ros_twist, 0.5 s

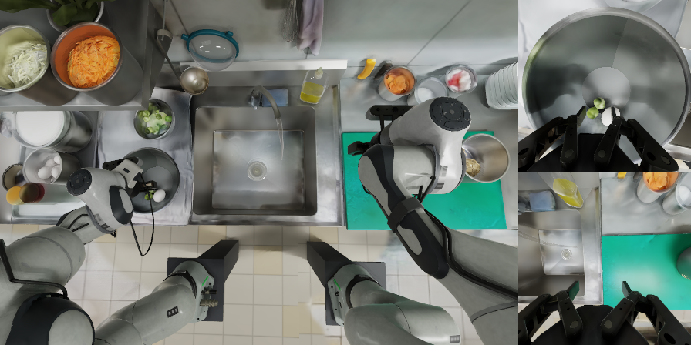R 456 -302 240, 0 1 -100, 0 -100 -1, 88. L 347 483 72, 1 0 -100, 21 -98 0, 56. Camera 299 0 1018, 12 5 -99, 1 -100 -5

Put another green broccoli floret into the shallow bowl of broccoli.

right_twist: {linear: {x: 0.000, y: 0.000, z: 0.000}, angular: {x: 0.00, y: 0.00, z: 0.00}}
right_gripper: {position: 0.088}
left_twist: {linear: {x: 0.001, y: -0.001, z: -0.026}, angular: {x: 0.00, y: 0.00, z: 0.00}}
left_gripper: {position: 0.056}
